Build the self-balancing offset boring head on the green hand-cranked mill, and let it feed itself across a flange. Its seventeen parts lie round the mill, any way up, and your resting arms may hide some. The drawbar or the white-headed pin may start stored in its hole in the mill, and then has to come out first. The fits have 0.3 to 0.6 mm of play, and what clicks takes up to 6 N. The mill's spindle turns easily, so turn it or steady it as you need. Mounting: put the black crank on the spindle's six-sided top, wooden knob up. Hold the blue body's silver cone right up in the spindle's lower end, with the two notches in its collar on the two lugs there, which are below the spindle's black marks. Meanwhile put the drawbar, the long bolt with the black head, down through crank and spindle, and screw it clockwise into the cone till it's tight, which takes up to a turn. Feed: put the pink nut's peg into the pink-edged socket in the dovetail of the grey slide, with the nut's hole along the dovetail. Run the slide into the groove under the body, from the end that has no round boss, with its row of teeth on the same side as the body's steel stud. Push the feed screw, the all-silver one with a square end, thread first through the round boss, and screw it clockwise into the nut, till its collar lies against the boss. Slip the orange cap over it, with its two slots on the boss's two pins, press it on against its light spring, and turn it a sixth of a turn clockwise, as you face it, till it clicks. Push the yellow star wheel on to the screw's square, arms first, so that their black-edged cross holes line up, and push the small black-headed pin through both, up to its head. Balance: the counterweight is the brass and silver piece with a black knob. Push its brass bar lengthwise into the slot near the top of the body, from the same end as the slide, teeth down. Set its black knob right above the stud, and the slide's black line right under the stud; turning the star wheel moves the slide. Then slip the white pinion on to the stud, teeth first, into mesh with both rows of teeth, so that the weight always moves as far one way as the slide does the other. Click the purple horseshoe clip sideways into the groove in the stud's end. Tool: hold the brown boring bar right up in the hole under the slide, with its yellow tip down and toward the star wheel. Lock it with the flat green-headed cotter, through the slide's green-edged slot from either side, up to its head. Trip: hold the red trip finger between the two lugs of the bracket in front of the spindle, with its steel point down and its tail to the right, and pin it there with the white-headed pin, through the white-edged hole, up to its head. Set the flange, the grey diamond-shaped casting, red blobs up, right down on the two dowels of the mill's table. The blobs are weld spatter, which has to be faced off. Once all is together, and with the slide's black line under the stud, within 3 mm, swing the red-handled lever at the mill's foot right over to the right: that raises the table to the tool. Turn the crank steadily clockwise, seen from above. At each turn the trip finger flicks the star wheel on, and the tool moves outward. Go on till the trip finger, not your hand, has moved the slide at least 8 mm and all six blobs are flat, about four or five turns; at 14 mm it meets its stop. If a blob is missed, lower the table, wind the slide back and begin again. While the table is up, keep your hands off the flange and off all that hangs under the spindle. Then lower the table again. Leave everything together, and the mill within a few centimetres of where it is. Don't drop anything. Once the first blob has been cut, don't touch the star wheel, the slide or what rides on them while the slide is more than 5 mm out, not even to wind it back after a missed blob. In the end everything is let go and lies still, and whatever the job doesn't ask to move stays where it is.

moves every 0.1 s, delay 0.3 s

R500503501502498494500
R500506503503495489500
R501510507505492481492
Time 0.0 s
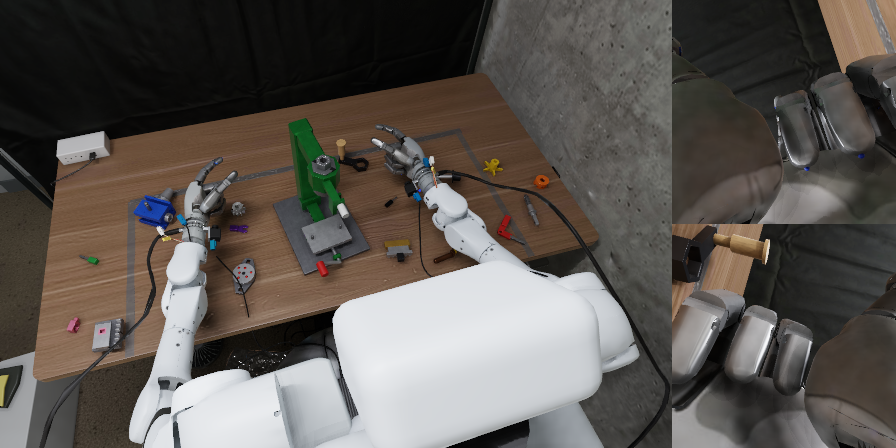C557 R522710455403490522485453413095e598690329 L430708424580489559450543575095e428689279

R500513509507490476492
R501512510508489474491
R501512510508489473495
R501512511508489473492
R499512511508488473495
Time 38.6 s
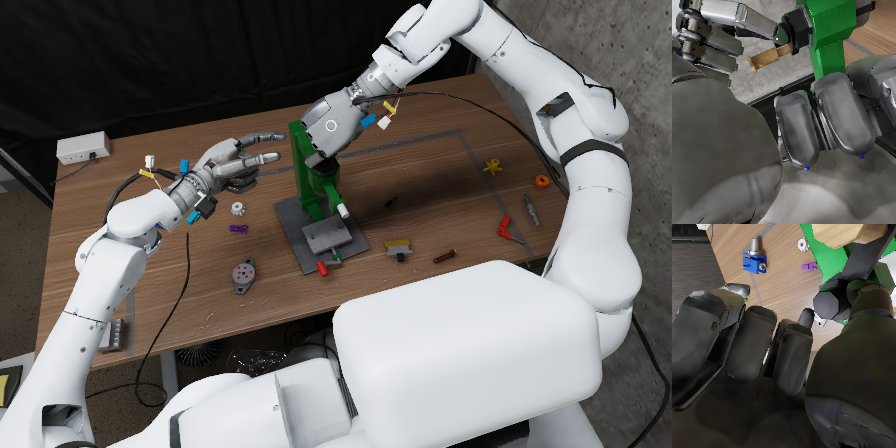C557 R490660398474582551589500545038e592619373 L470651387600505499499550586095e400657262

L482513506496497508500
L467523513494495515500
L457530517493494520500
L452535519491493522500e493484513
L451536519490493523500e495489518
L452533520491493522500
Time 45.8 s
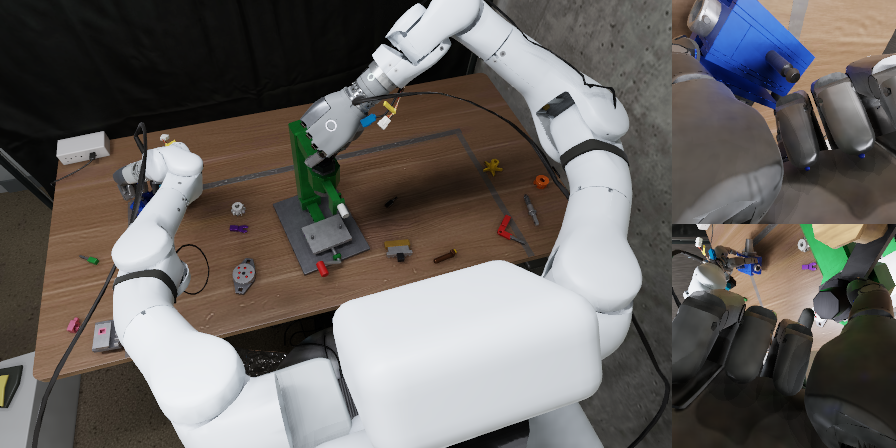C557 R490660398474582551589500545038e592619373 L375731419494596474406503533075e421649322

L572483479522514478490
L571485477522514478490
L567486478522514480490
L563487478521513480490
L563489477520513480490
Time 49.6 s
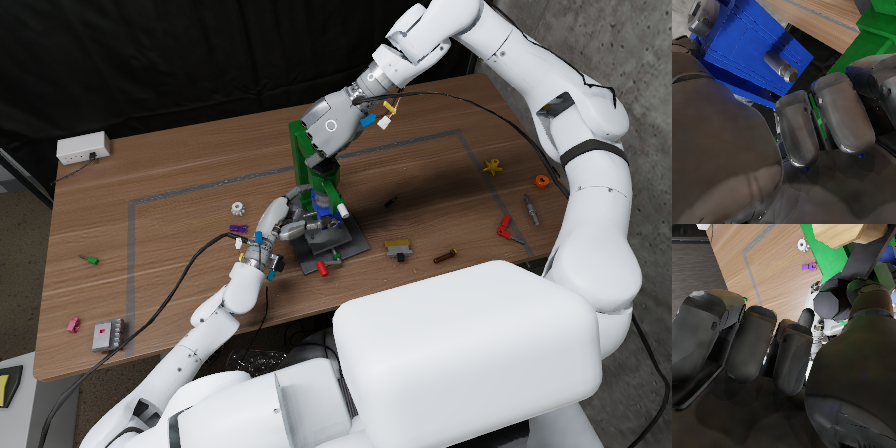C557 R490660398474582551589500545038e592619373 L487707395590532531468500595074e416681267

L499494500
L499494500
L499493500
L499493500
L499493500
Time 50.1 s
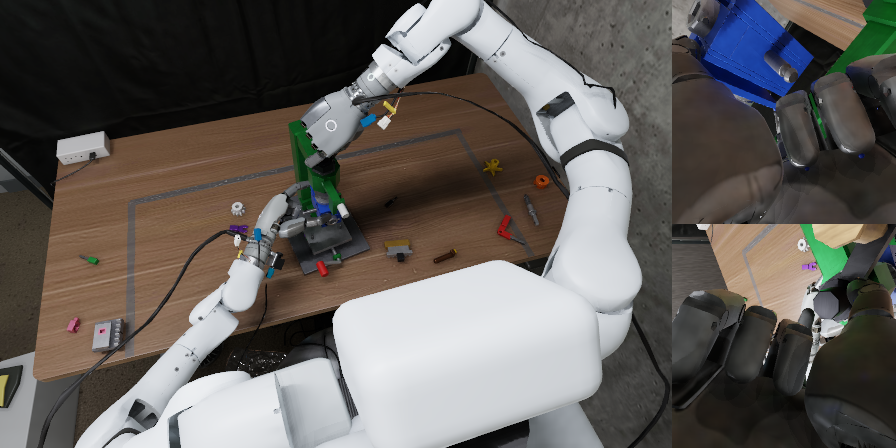C557 R490660398474582551589500545038e592619373 L487703395590532531468500595074e415680266

L499494500
L499493500
L499492500
L499491500
L500490500
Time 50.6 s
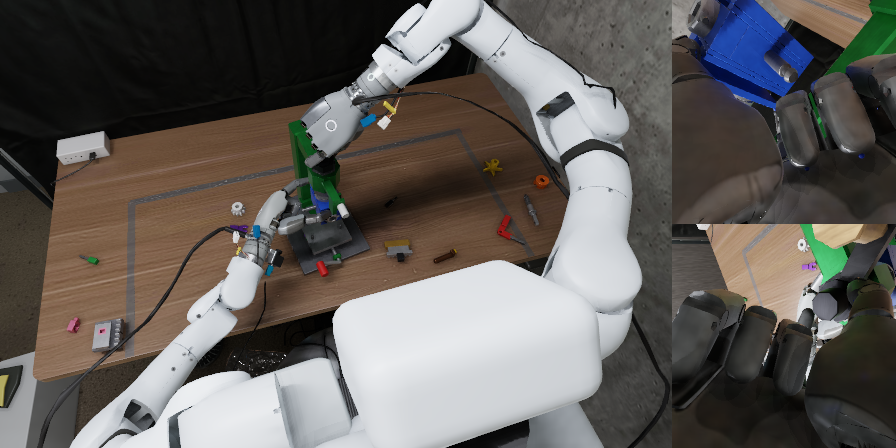C557 R490660398474582551589500545038e592619373 L487701395590532531467501595074e414678266

L500489500
L499491500
L500491501
L500492502
L500491502502500499490
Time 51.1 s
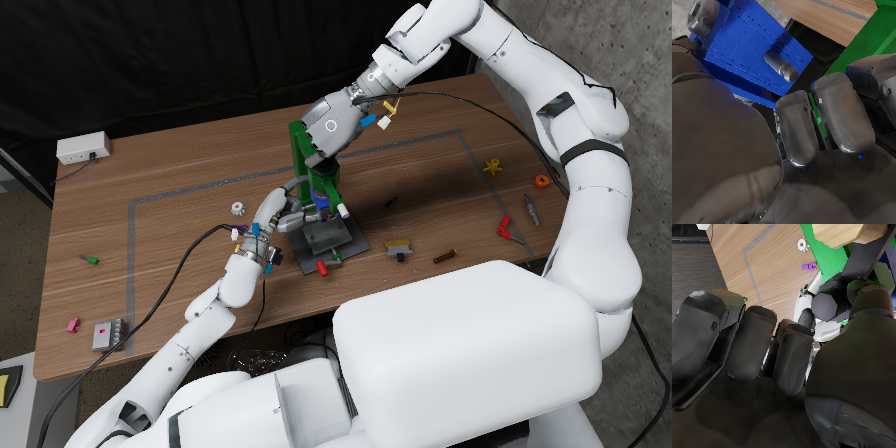C557 R490660398474582551589500545038e592619373 L487698395590532531467501595074e413677265

L500500500500500500490
hold
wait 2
R500500500500500500460 L500498500
R500500500500500500460 L500497500
R500500501500500500481 L500497500
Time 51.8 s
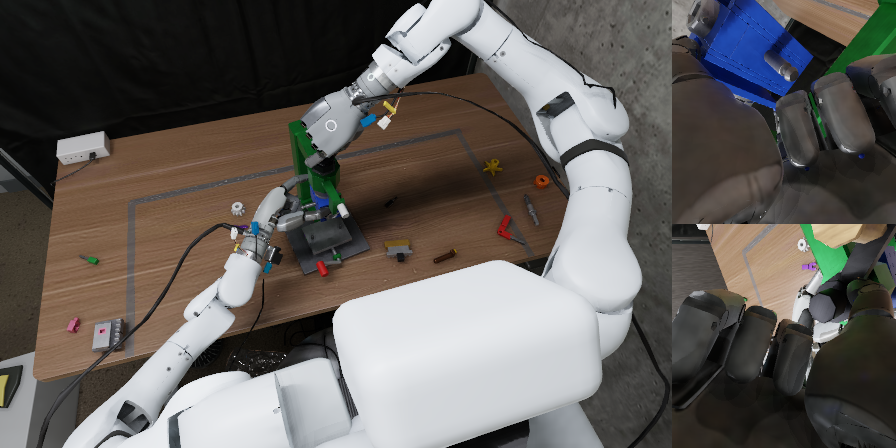C557 R490660398474582551589500545038e593619373 L487698395589533530467501595074e412677265

R500500501500500500481e502494499 L500497501
R500500500500500500481e502494499 L500497501
L500497501
L500497501
L500497501
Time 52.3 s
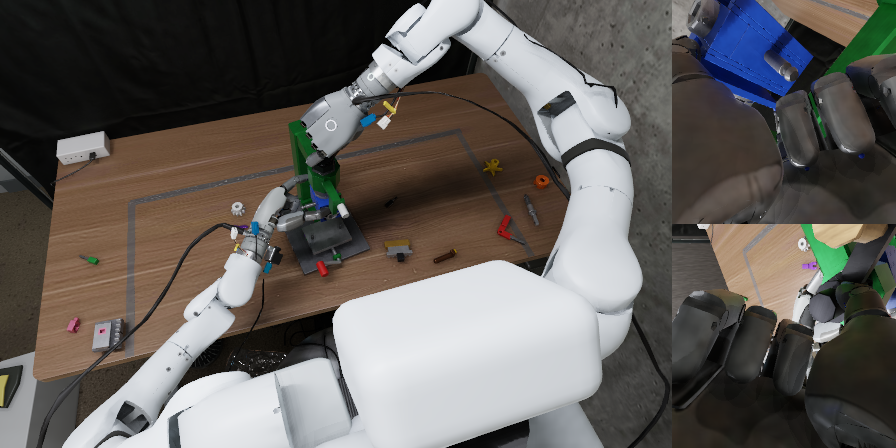C557 R489660398474582551589500545023e593618373 L487698395589533530467501595074e412677265

L500497501
L500497501
R500499501500502500490 L500497501
R499499501500504500490 L500497501
R500499501500510500490 L500497501
R500500500500516500490e521485491 L500497500
R501501500500519500490e523486490 L500497500
R501501500501520500490 L500497501
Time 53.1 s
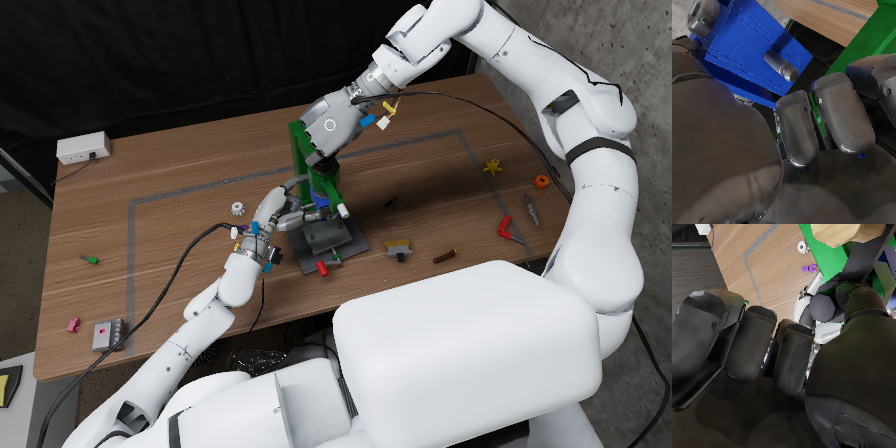C557 R489660398478582552592500538023e596617372 L487698395589533530467501595074e412677265

R500501500501520500490 L500497501
R500501500501520500490 L500497501
R500500500501521500490 L500497501
R500500499501521500490 L500497501
R500500499501520500490 L500498500
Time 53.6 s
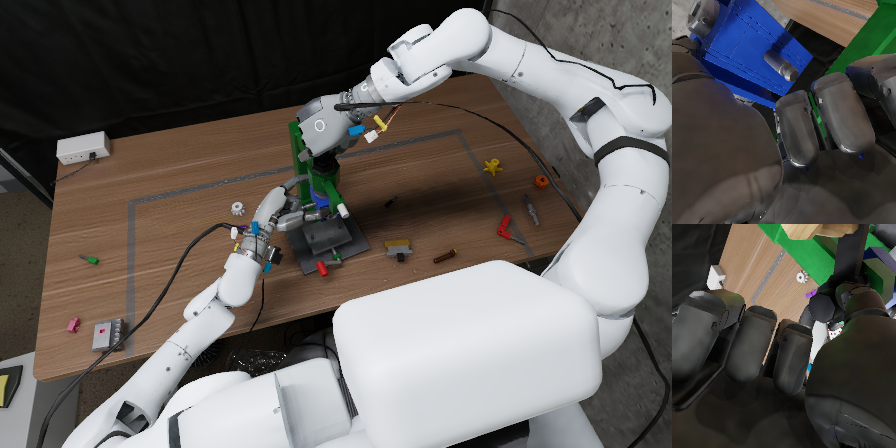C557 R490660398498582557600500504023e603613368 L487698395589533530467501595074e412677265

R500500499500520500490 L500498500
R500500499500520500490 L500498501
R500501499500520500490 L500498501
R500501499500520500490 L500498500
R500502499500521499490 L500498500
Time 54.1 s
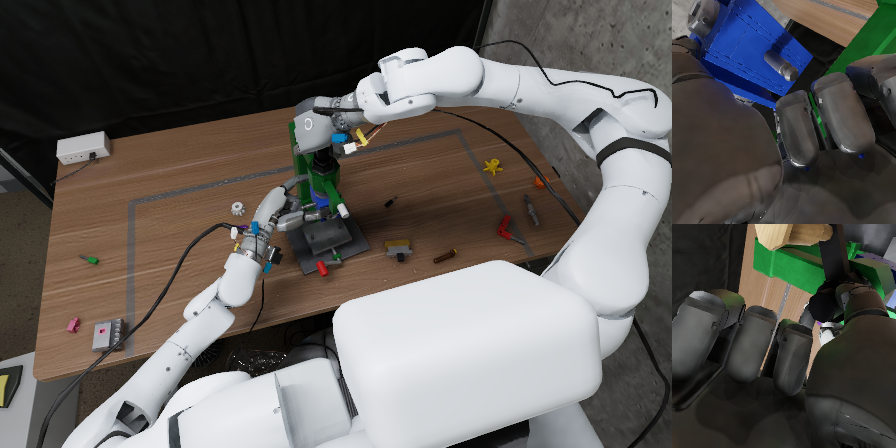C557 R490660398519582553594500467023e602614369 L487698395589533530467501595074e412677265

R499502499500521499490 L500498501
R499502499500520499490 L500498501
R500502499500520500490e471478505 L500498500
R500502499500521500490e469466502 L500498500
R500502499501519499490 L500497501
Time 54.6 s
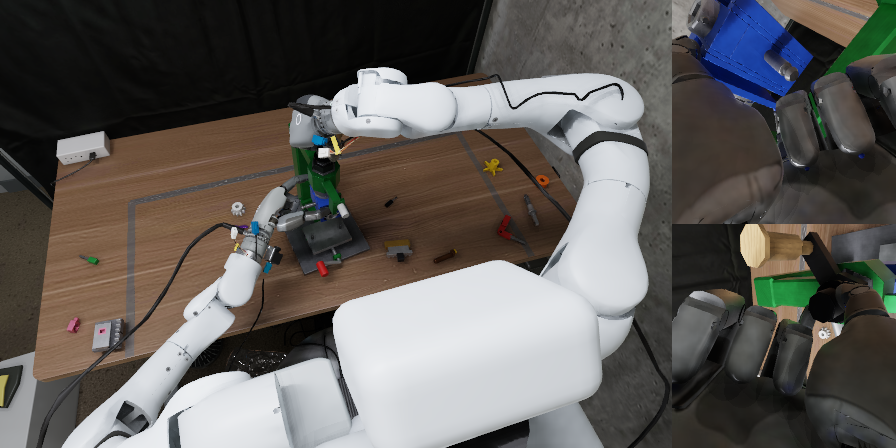C557 R490660398537582543576500435023e592611372 L487698395589533530467501595074e412677265

R500502499501518498490 L500497501
R500502500500512498490e473464493 L500497500
R500501500501507498490 L500497500
R501501500501504499490 L500497501
R501502500 L500497501
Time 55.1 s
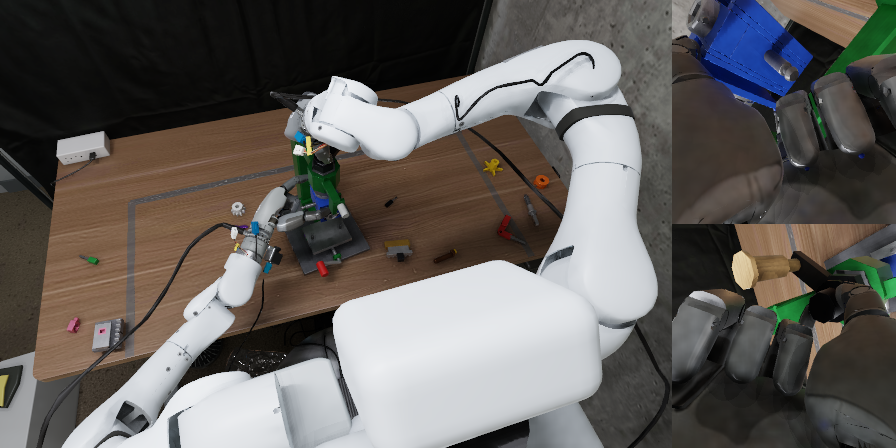C557 R490660398548583529551500414023e579599373 L487698395589533530468502595074e412677265

R501502501 L500497500
R501502501 L500497500
R501502501 L500497501
R501502501 L500497501
L500497500
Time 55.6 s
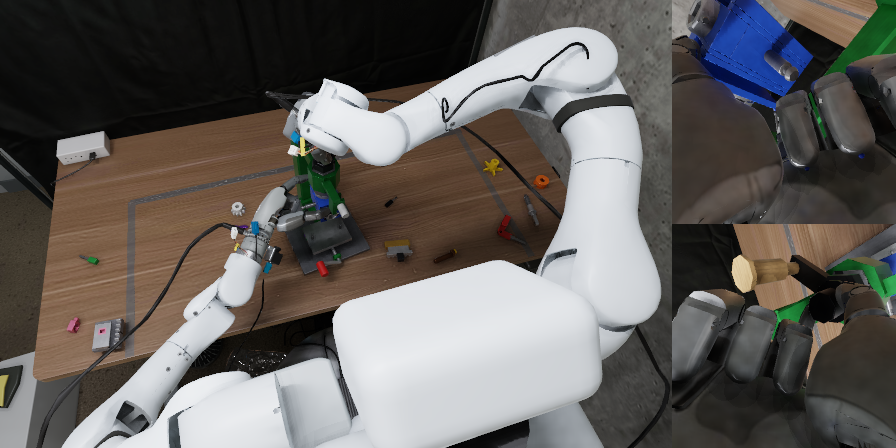C557 R490660398549582528549501413023e576594371 L487698395589533530468502595074e412677265

L500497500
R500502500499500499521 L500497500
R500502500499500499521 L500497500
R501502500500494500516 L500497500
R500502498500488500500e521489494 L500497500
R501503497499477500500e541491491 L500497500
R503501499500468499500 L500497500
R505502500499464499500 L500497500
R505502500499463500500 L500497500
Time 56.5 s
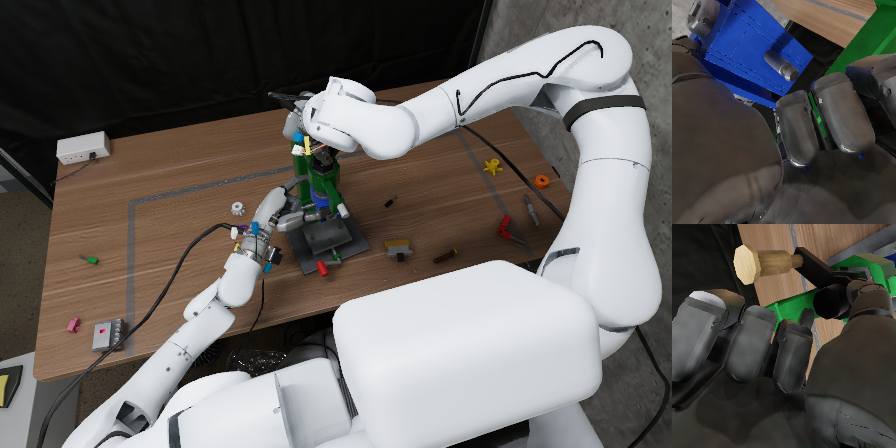C557 R489660398543582537564501423038e584594370 L487698395589533530467502595074e412677265

R505502501499463500500 L500498500
R505503502499464500500 L500498500
R503500505500464500500
R502499506500464500500
R501498505499465500500
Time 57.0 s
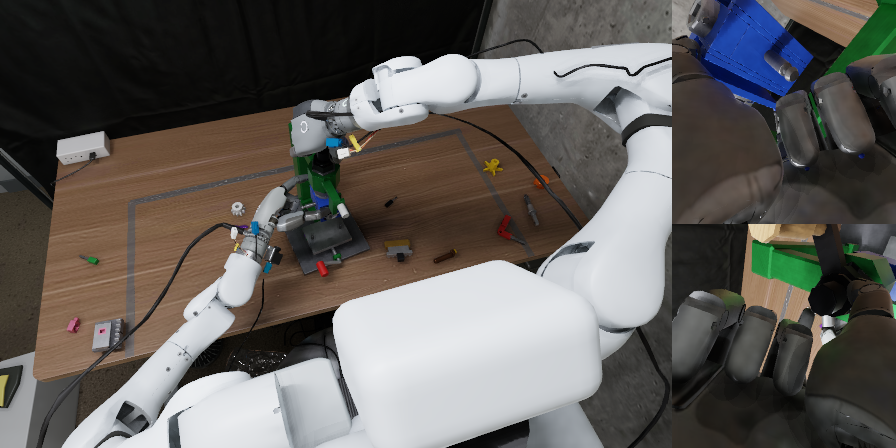C557 R489661396511582556598500481038e603597365 L487698395589533530467502595074e412677265

R500498504499466500500e477512515
R498497502499475500500e480512513
R497497500498484501500
R497498499499492501500
R497498498
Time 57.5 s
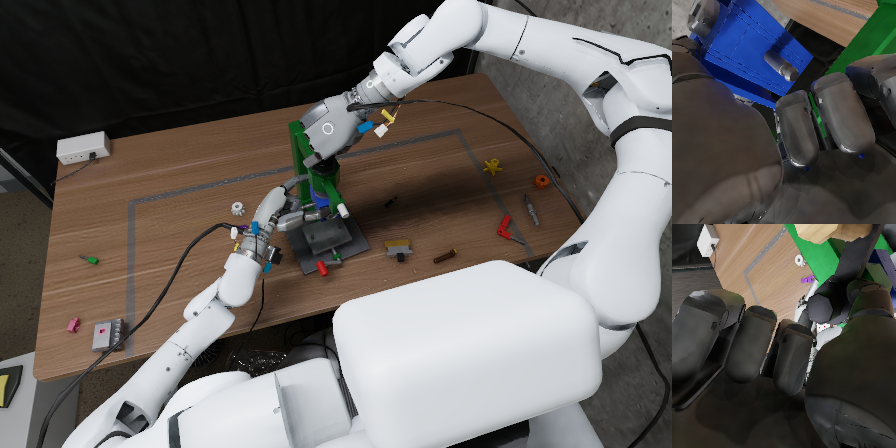C557 R490661398478582553592499540038e600600367 L487698395589533530467501595074e412677265

R498498499500500500460
R498499500500500500460
R500499501500500500481
R500499500500500500481
R500499500500500500481
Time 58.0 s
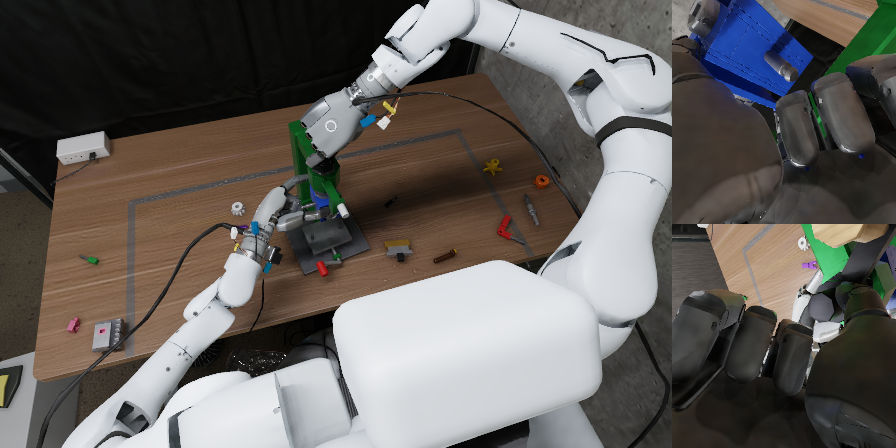C557 R489660398474582551589500546022e597602369 L487698395589533530467501595074e412677265

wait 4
R500500501500502500490
R500500500500505500490
R500500500501511500490
R500500500501516500490
R501500500501518500490
R501500501501520500490
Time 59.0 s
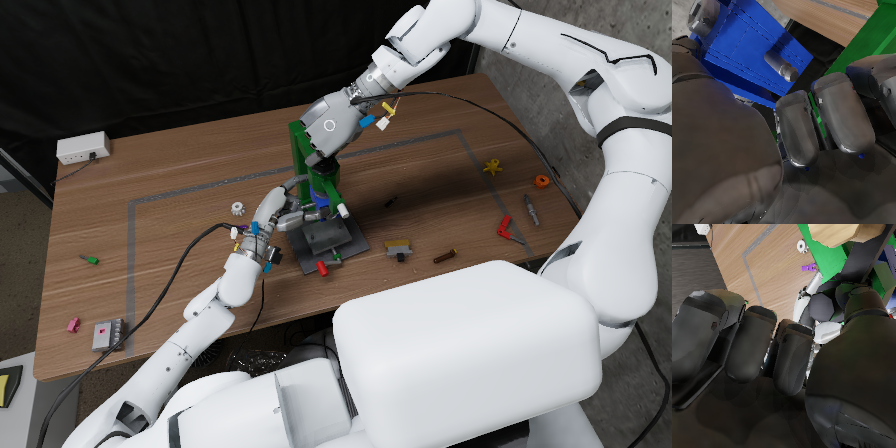C557 R489660398479583552593500538022e599601368 L487698395589533530467501595074e412677265

R501500500501520500490
R500500500501520500490
R500500500501521500490
R501500500501521500490
R501500499501520500490
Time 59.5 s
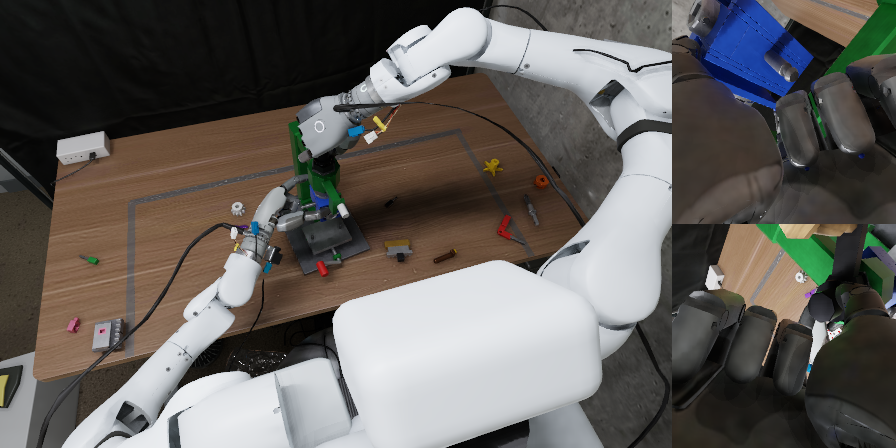C557 R489661398498583556600500504022e604601365 L487698395589533530467501595074e412677265

R501500499501520500490
R500500500501521500490
R500500500501521500490
R501499499501521500490
R501499499500521500490
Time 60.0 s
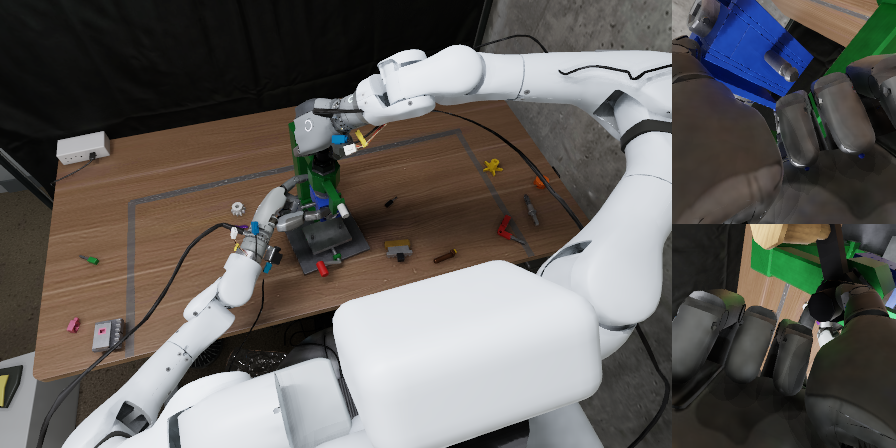C557 R490661398519583553594500467022e603600366 L487698395589533530467501595074e412677265

R500500499500520499490e474499510
R500500499500520499490e470495509
R500500499500521500490
R500500499500521500490
R500500499500520500490
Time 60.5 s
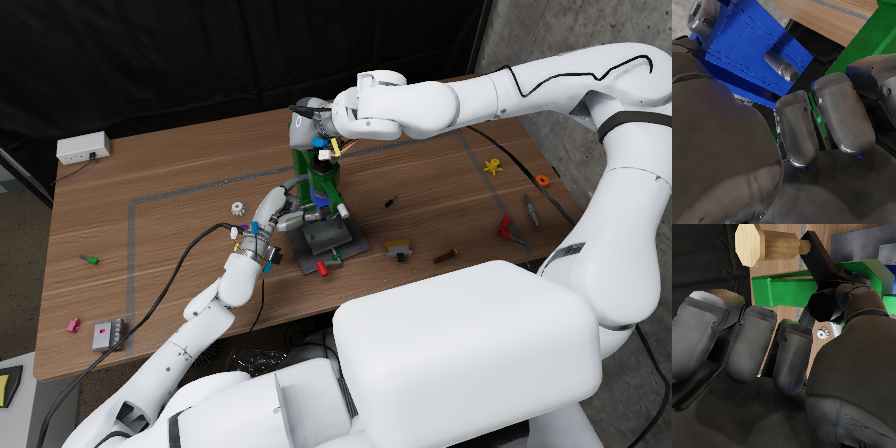C557 R490661398537582543576500435022e592597369 L487698395589533530467501595074e412677265

R500499499500519500490e463473495
R500499499500513499490e472471492
R501499500502508498490
R501499500501504499490
hold
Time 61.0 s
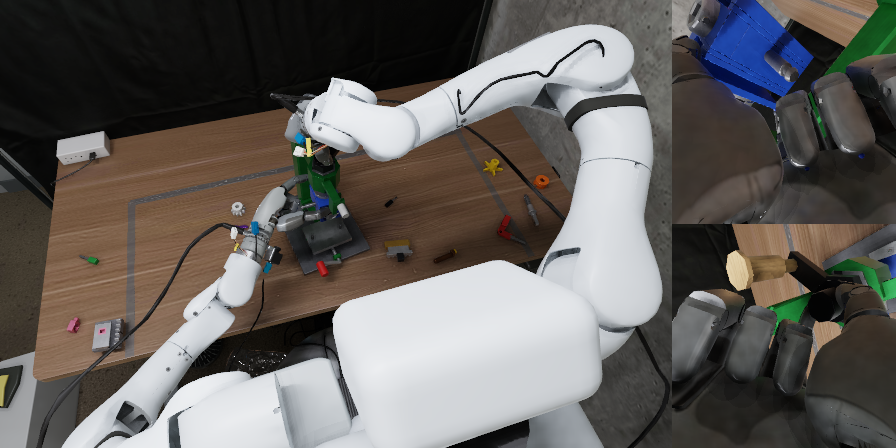C557 R490661398548583529552499414022e578592370 L487698395589533530467501595074e412677265

hold
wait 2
R501499500500500500522 L500501500
R501499500500500500522 L500503500
R500500500500494500516 L500503500
R499501499500488501500e519490494 L500503500
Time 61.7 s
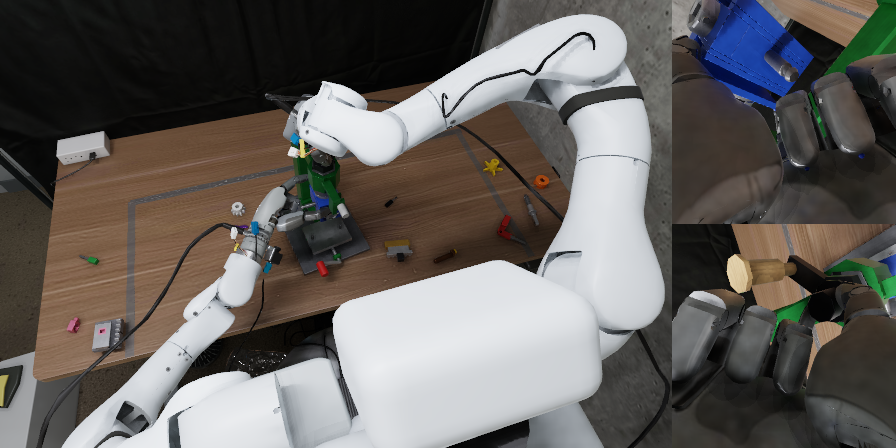C557 R490661398550582528549500413023e576588369 L487698395589533530467501595074e412677265

R500501499500477501500e541494492 L500503500
R502498502501468500500 L500503500
R504500501500464500500 L500503500
R503501501499463500500 L500503500
R503501502499463500500 L500503500
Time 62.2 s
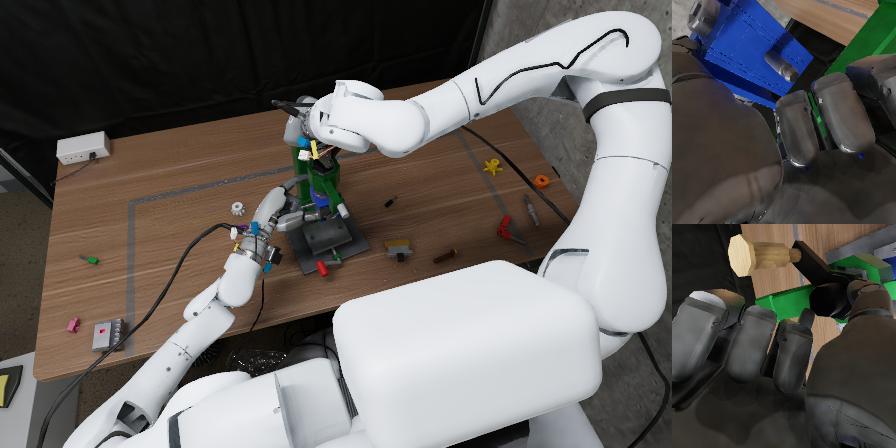C557 R489660398539582542573500432038e587588367 L487698395590533530468501595074e412677265

R504500505500464501500 L500503500
R504501504499464500500 L500503500
R503502503499464500500 L500503500
R501500504499465500500e488513511 L500503500
R500501502498466500500e479515516 L500503500
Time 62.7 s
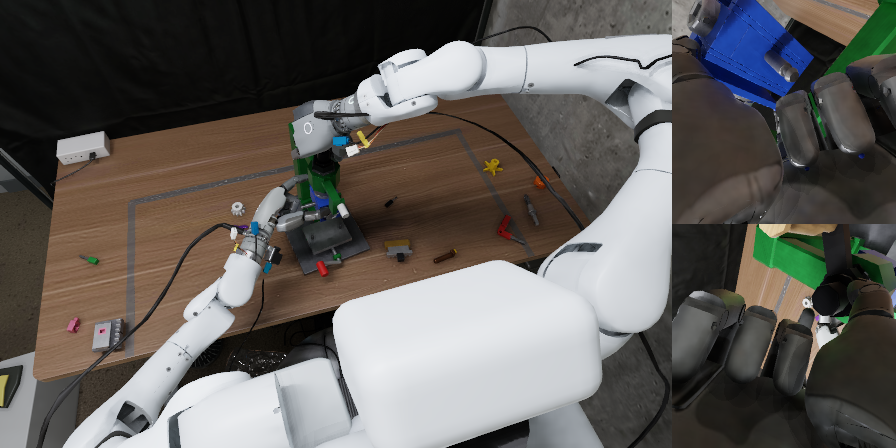C557 R489661397503582558600500494038e604593363 L487698395590533530468501595074e412677265

R497501500498475501500 L500503500
R497500498497483501500 L500503500
R497500497498492500500 L500503500
R497500498 L500503500
R498501497500499500460 L500503500
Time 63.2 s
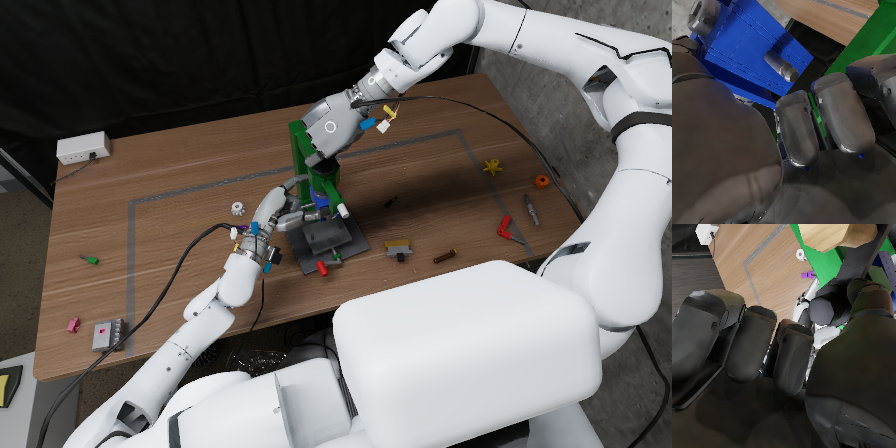C557 R490661399475581552590500544038e599597367 L487698395590533530468501595074e412677265

R499501498500499500460 L500503500
R500501498499499500481 L500503500
R500501498499499500481 L500503500
R500502498499500500481 L500503500
R500502497 L500503500
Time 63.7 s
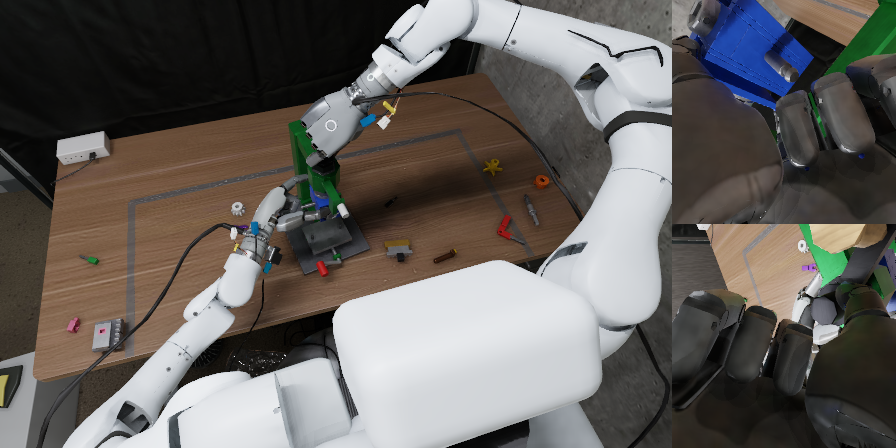C557 R489660399474582551589500545022e597597368 L487698395590533530468501595074e412677265

R500501497 L500503500
R500501498 L500503500
R500501498 L500503500
R499501497 L500503500
R499502497 L500503500
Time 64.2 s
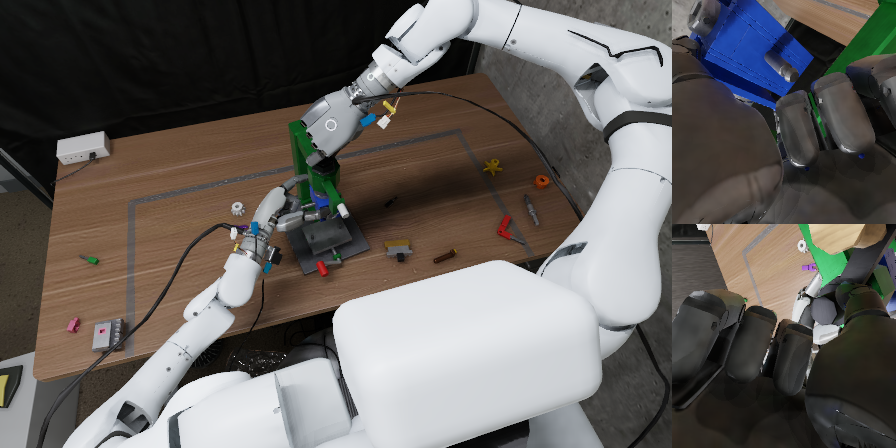C557 R489660399474582551589500545022e598598367 L487698395590532531467501595074e412677265

R500502498 L500503500
R500501498 L500503500
R499501498 L500503500
R499501498 L500502500
R500502498 L500502500
R500501498 L500502500
R500501497 L500502500
R500501497 L500502500
R500501498 L500502500
R499501498
R499501498
R499501497
R500501497
R500501498
R499501498
R499501497
R499501497
R499501498
R499501498
R499502496500501500490
R499503495500504500490
R499503495500510501490
R500503496500514501490
R500503496500517500490
R500503496499519500490
R500503495500520500490
R499502495500519500490
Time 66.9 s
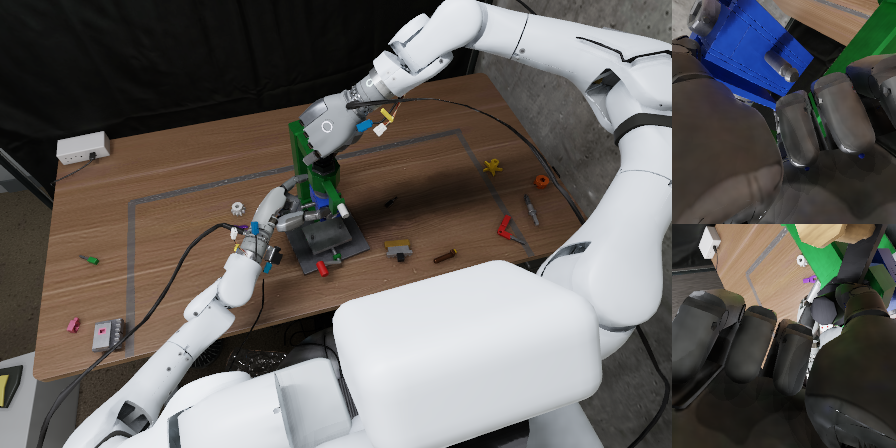C557 R490661399485582556597500525022e602597366 L487698395589533531467501595074e412677265

R499502495500519500490
R499502495500519500490
R499502495500519500490
R499502495500519500490e495504504
R498502495500519500490e491504506
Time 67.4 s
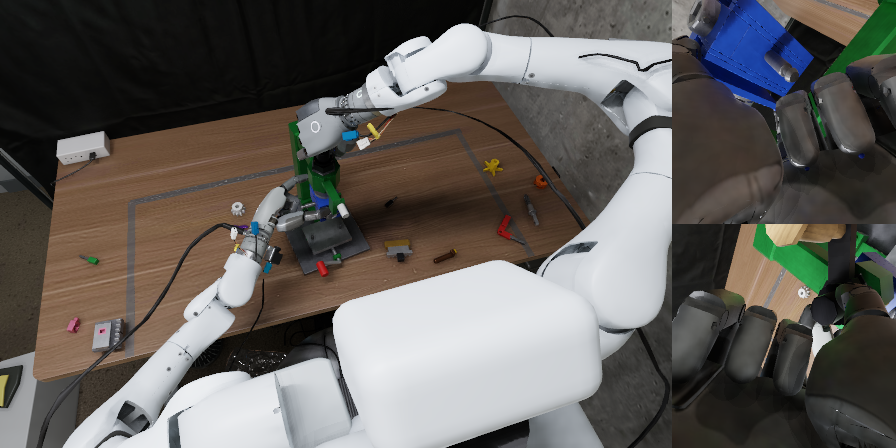C557 R490661399507582557599500488022e605597364 L487698395589533531467501595074e412677265

R498503495500520501490
R498503496500520501490
R498502496499519500490
R497502496499519500490
R497502496500519500490
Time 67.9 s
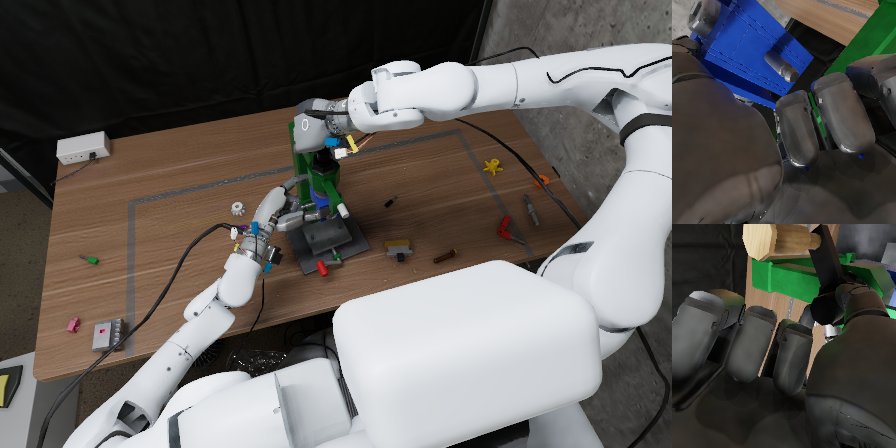C557 R490661398527582551588500453022e600596366 L487698395589533531467501595074e412677265

R497502495500520500490
R497503496500520500490
R497502496500518500490
R497502497500517500490e463477495
R497502497500512500490e471475492
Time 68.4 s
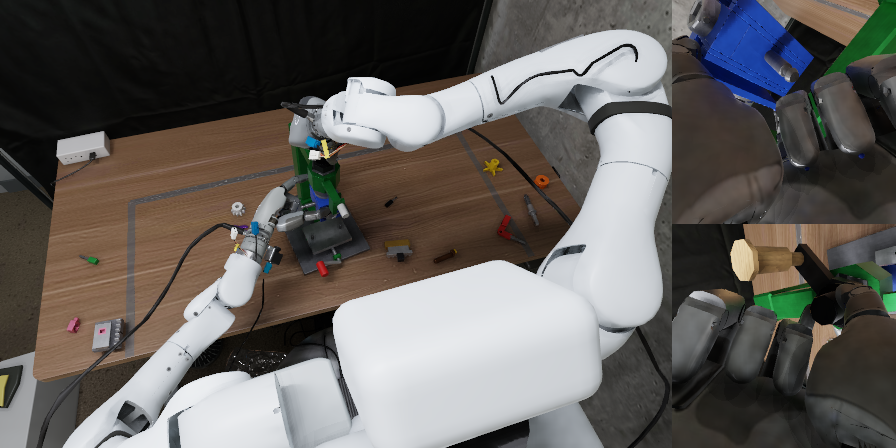C557 R491661398544582537565500424022e586592369 L487698395590533530467501595074e412677265

R497501498501506499490
R497501498
R498501498e495495498
R498502498e497496498
R498501498
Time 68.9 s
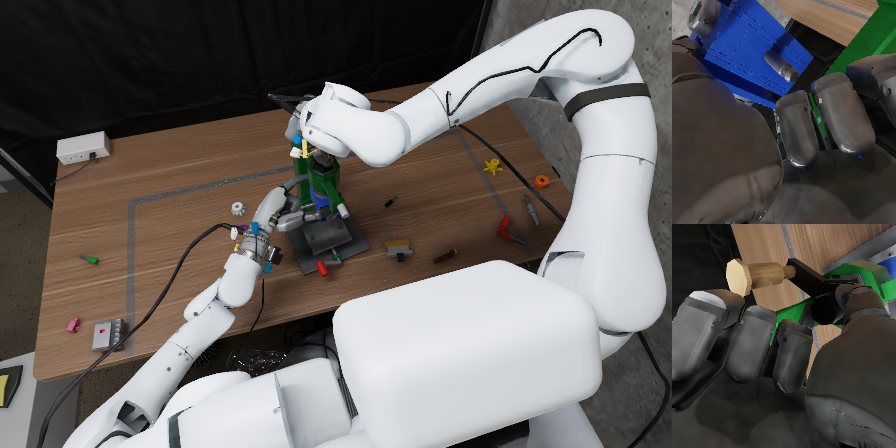C557 R491661398550582527548500413022e574586368 L487698395590533530468501595074e413677265

R498502498
R498502498
R498502498
R498502498
R498502498
R498501498500499500522 L500498500
R498501498500499500522 L500497500
R498502498500493500516 L500497500
R499502499500488500500e518493495 L500498501
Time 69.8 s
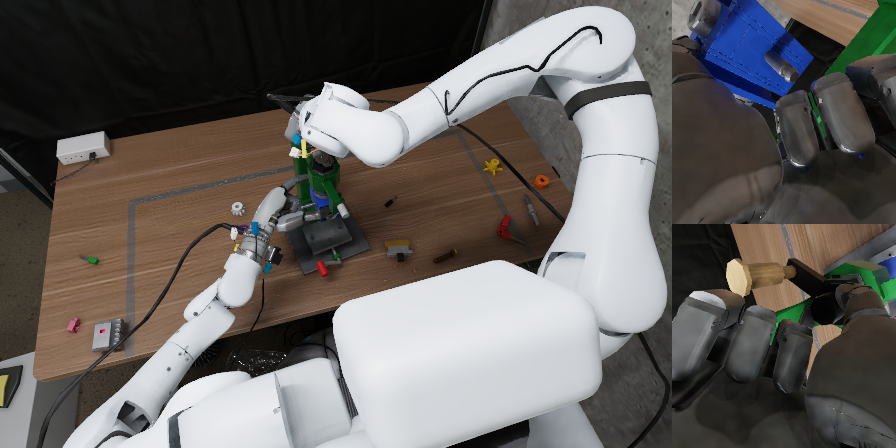C557 R491661398550582527548500413022e575584367 L487698395589533530467501595074e412677265

R501501500500477500500e541498494 L501498501
R502498502501468500500 L501498500
R504500502500465500500 L500498500
R505501501499464500500 L500498501
R505500503499464500500 L501498501
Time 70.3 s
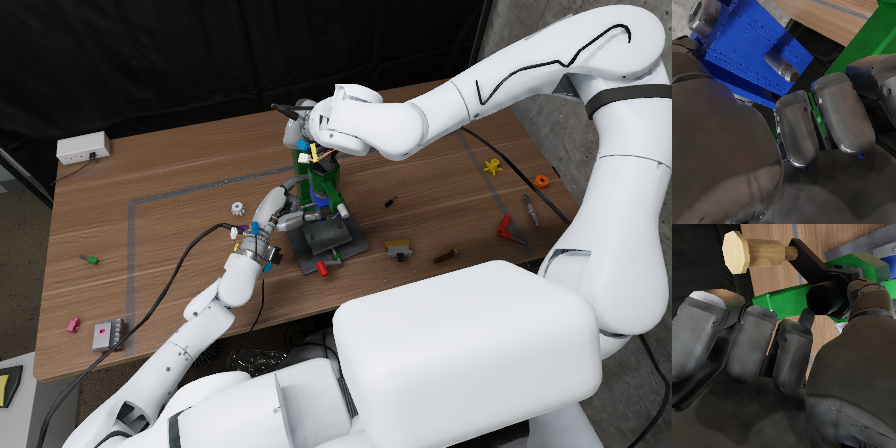C557 R489661397539582543574500433038e586585365 L487698395589533530467501595074e412677265

R505499506499464500500 L501498500
R504500506499464500500 L500498500
R504501506499465500500 L500498500
R503501505499466500500e491514511 L501498501
R501500504499466500500e482515515 L501498501
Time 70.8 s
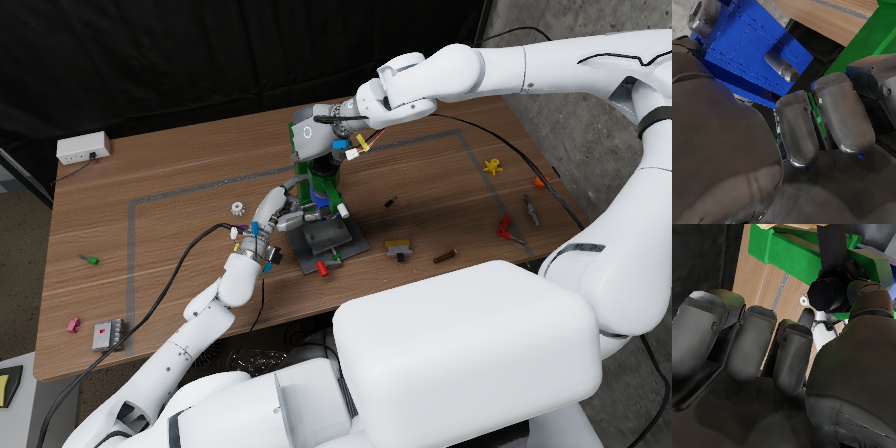C557 R489662396503582558600500495038e603591363 L487698395589533530467501595074e412677265

R498500502498475501500 L500498500
R497499500498484501500 L500498500
R497500500499493501500 L500498500
R498500499 L500498500
R499500499499500500460 L501498500
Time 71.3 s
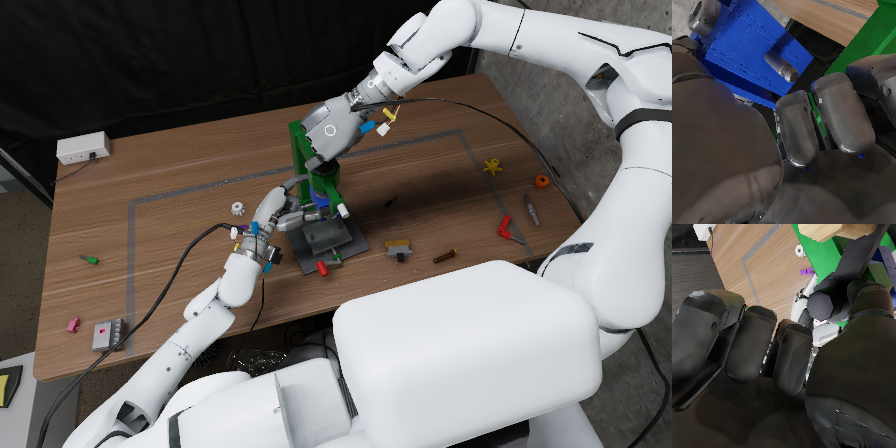C557 R490662398474581552589500545038e599595366 L487698395589533530467501595074e412677265

R500500500500500500460 L501498500
R499500499500499500482 L500498500
R500500499500500500481 L500498500
R500500499500500500481 L501498500
L501498501
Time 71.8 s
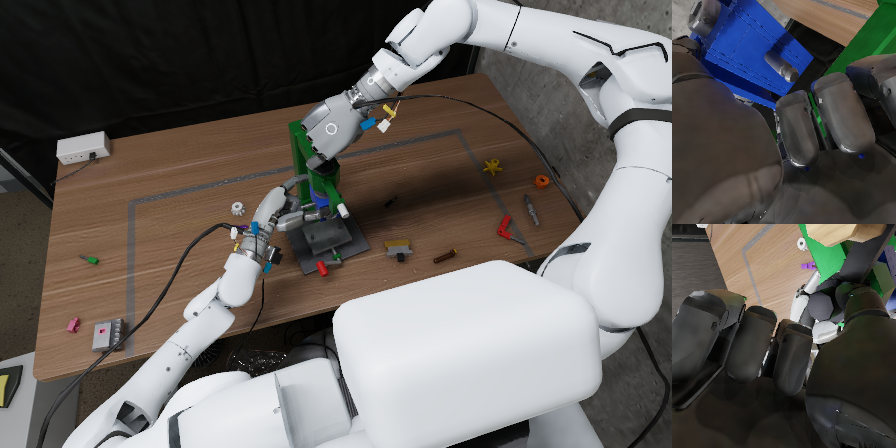C557 R489662398474582551589500546022e598595367 L487698395589533530467501595074e412677265

L500498501
L500498500
L500498500
L500498501
L501498501
L501498500
L500498500
R499500500499502500490 L500498501
R499500500499505500490 L500498501
R500500499500511500490 L500498500
R500500499500516500490 L501498500
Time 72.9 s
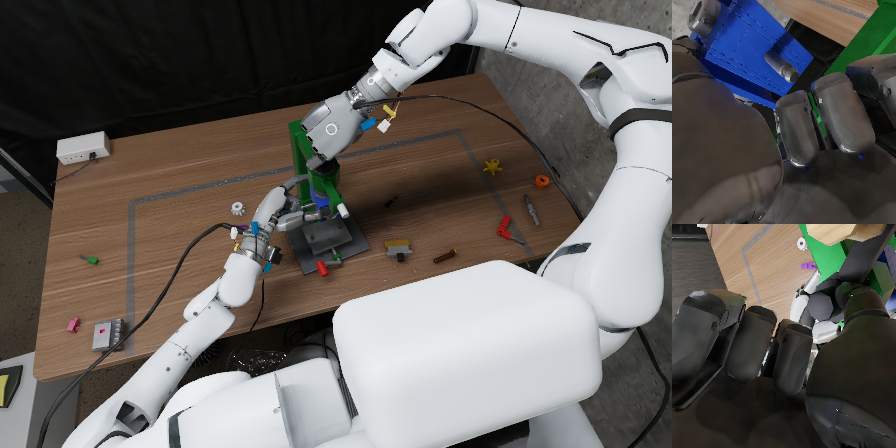C557 R489662398474582551589500545022e599595366 L487698395589533530467501595074e412677265

R500500499500518500490 L500498501
R500500499501519500490 L500498501
R500500499501520500490 L500498501
R500500499501520500490 L500498501
R500500499500520500490 L500498501
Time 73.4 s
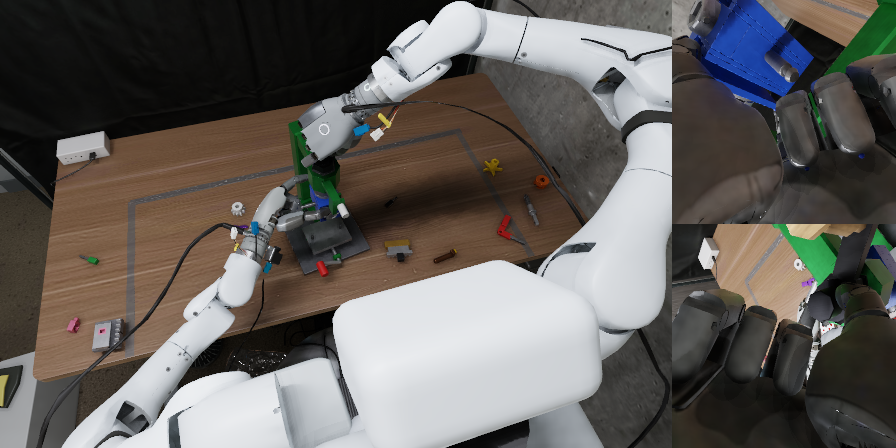C557 R489662398489582556598500519022e602595364 L487698395589533530467501595074e412677265

R500499499500521500490
R501499499501521500490e500503501
R501499498501520500490e496503503
R500499498500520500490
R500499499500520500490
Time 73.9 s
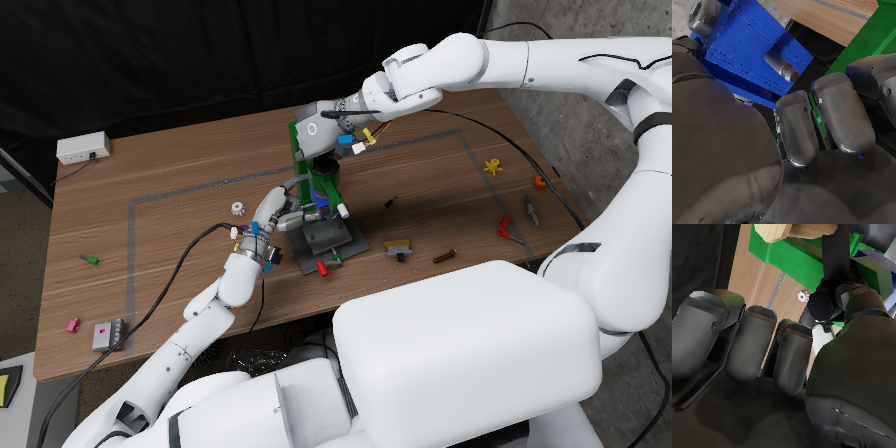C557 R489662398511582556598500481022e604594363 L487698395589533530468501595074e412677265

R500499498500520499490
R500499498500521499490
R500499499501521500490
R500500500500500500490
R500500500500500500490
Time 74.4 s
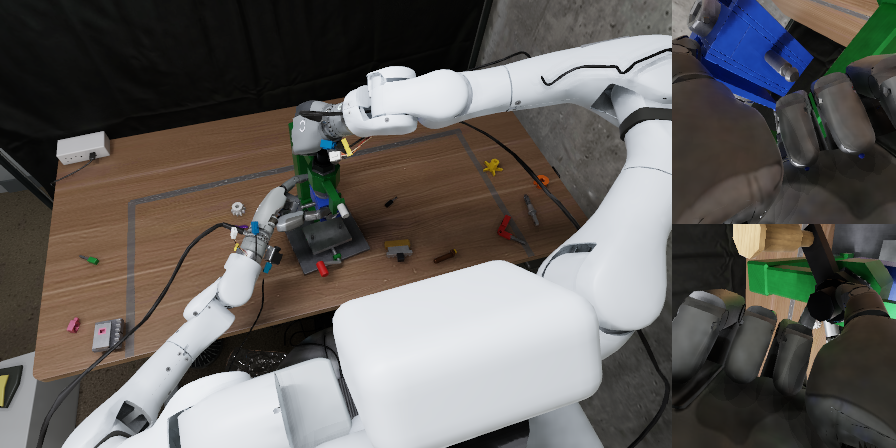C557 R490662397530582548585500447022e599593365 L487698395589533530468501595074e412677265

R501500501500504501490
R500500500500504500490
hold
hold
R500500500500500500527
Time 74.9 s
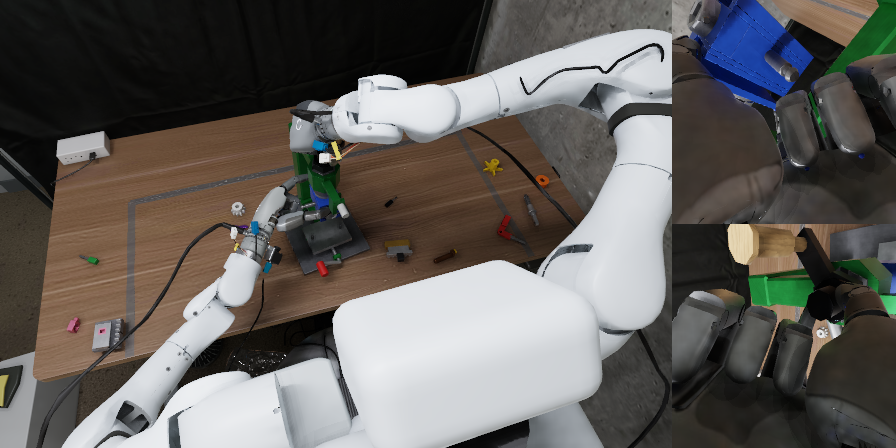C557 R490662397533582546581501441022e595592367 L487698395589533530468501595074e412677265

R500500500500500500527
R500500500500500500521
R501501501
hold
hold
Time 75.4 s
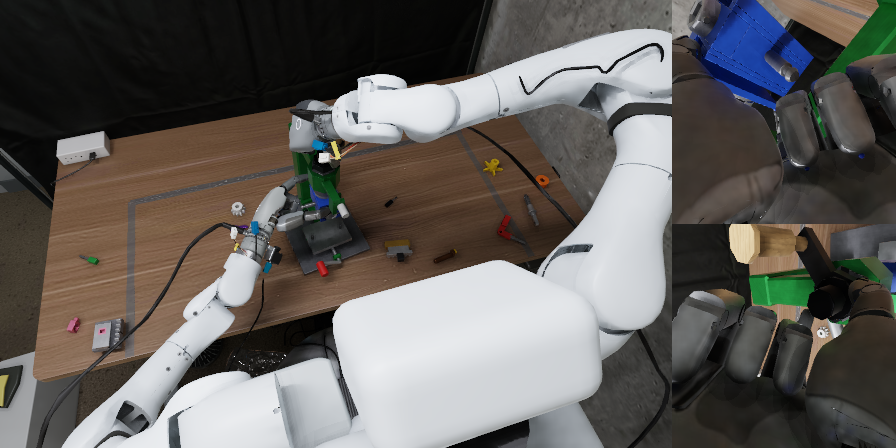C557 R489662397533582546581501441042e595592367 L487698395589533530468501595074e412677265

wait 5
L500499500
L500500500
L500500500500500500524
L500499500500500500524
L500499500500500500519
L499506499
L499510498
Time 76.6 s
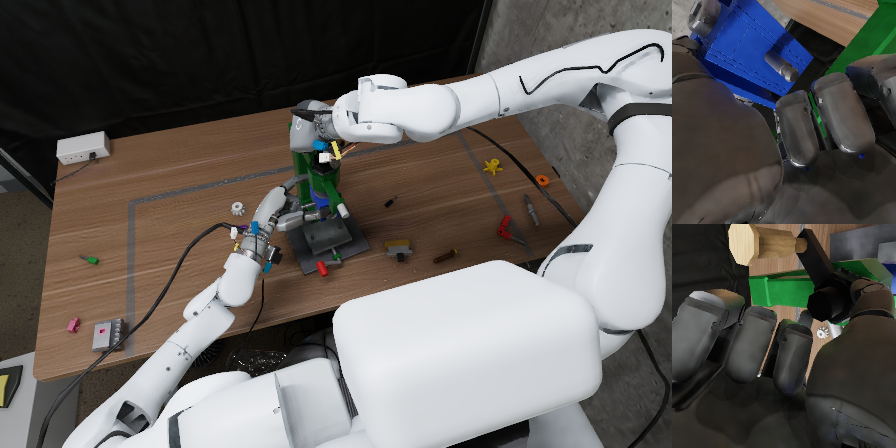C557 R490662397533582546581500441043e595592367 L487696395590532531468500595089e412677265

L499510498
L499511498
L499511498
L499511498
L499511498
L499511498
L499509498
L499507498
L500504499
L500504499
